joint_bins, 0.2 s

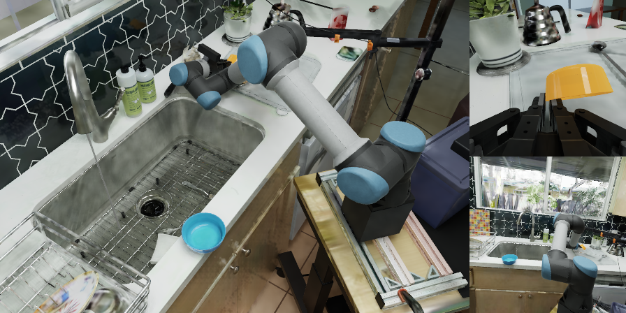R joints -240 -26 71 -158 -160 -286, 308 -724 38, -75 -59 -31, -58 81 -13, 5. Camera 635 671 974, -17 -67 -72, -97 25 0

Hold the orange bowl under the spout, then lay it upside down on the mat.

128 128 128 127 128 127 0
